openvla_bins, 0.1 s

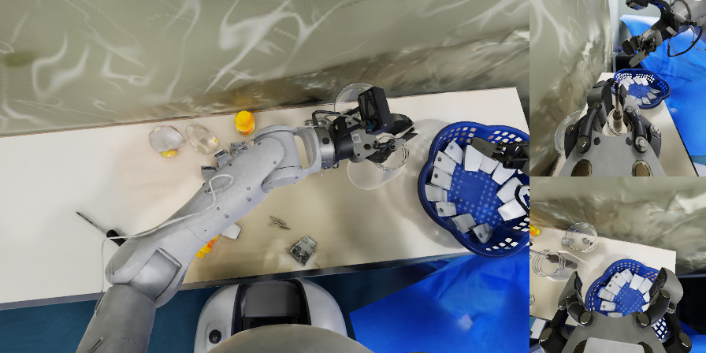R 447 -89 603, -23 -63 74, 96 -29 5, 121. L 264 -82 588, 98 -19 3, 20 95 -23, 7. Camera 797, 0 -22 -97

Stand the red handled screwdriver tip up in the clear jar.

128 128 128 128 128 128 255 128 128 132 128 127 128 0
